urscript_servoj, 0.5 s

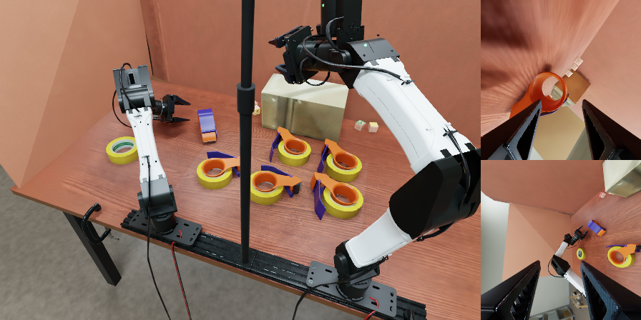R joints 41 74 91 -35 -18 74, 266 38 450, 51 81 -31, 0 -35 -94, 56. L joints 39 141 105 -41 66 -52, 481 435 78, 64 -66 -39, 65 21 73, 58. Camera -396 -123 733, 70 26 -67, 35 -94 0
servoj([0.7163, 1.2986, 1.5878, -0.6178, -0.3063, 1.2875]) # right
rq_move(113) # right
servoj([0.6736, 2.4603, 1.8363, -0.7083, 1.1510, -0.9145]) # left
rq_move(108) # left

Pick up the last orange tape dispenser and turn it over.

rq_move(111) # right
servoj([0.6742, 2.4814, 1.8496, -0.7127, 1.1981, -0.9066]) # left
rq_move(107) # left
